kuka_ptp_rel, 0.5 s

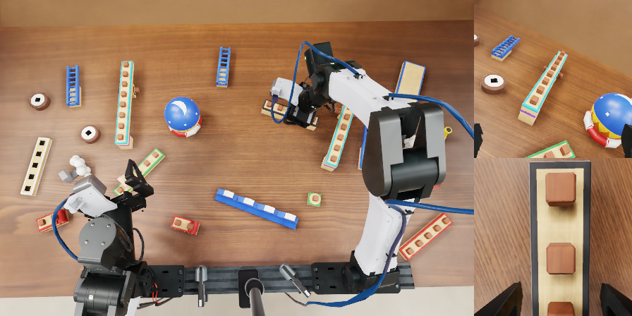R joints 9 126 89 -43 -17 -58, 431 -132 20, 11 30 -95, 93 -36 -1, 55. L joints -6 2 6 -18 -20 -23, 226 285 168, 94 24 -23, 31 -90 32, 92. Camera 61 29 780, 30 -1 -95, -2 -100 0

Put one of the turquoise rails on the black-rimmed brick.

R: PTP_REL {A1 -0.70, A2 -3.10, A3 2.43, A4 -5.08, A5 0.12, A6 -0.26}
R: GRIP(55.1)
